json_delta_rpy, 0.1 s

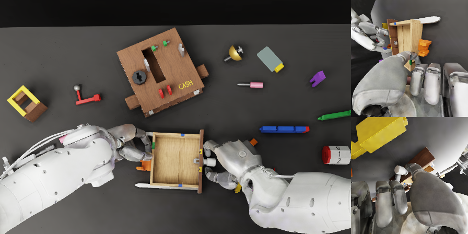R 369 -102 20, 7 39 -92, -99 15 -1, 27, tips -49 -74 195, -45 -107 194, -23 -75 100, -5 -78 94, 15 -85 83. L 408 39 23, -43 -59 -68, 74 21 -64, 0, tips -34 93 187, -35 98 186, -17 77 102, 2 78 96, 21 80 84. Camera 260 -6 1026, 23 -3 -97, -11 -99 0

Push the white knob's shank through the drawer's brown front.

{"right": {"position": {"x": -0.2, "y": -3.2, "z": 8.1}, "grip": 0.31}, "left": {"position": {"x": 7.5, "y": 9.2, "z": 11.0}}}
